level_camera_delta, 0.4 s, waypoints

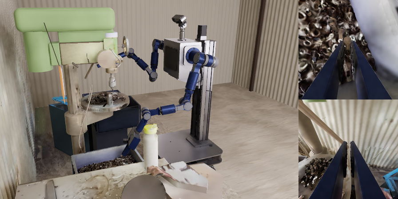R -409 474 2100, -84 31 -45, -47 0 88, 4. L -165 935 1516, -50 87 -6, -11 0 99, 9. Base. Camera 702, 0 34 94, 100 0 0

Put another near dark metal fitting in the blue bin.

R500500500500500500499 L499504497500500500491 B500500500
